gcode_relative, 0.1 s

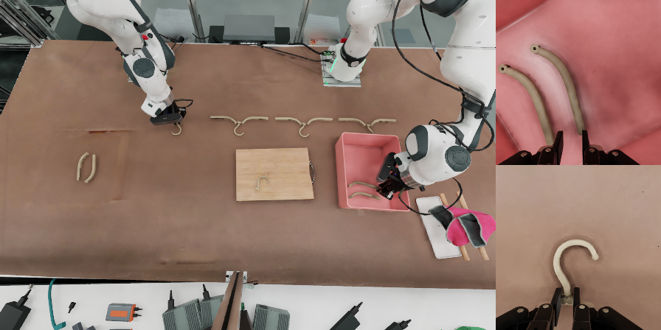R 316 -319 20, -1 0 -100, 19 -98 0, 17. L 638 592 45, 0 0 -100, -85 53 0, 25. Camera 839 27 932, -32 0 -95, -1 100 0

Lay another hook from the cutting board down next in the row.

T1 G91 G1 X0.0 Y0.0 Z0.0 A0.0 B0.0 C0.0 S0.2
T2 G91 G1 X0.0 Y0.0 Z0.0 A0.0 B0.0 C0.0 S25.0
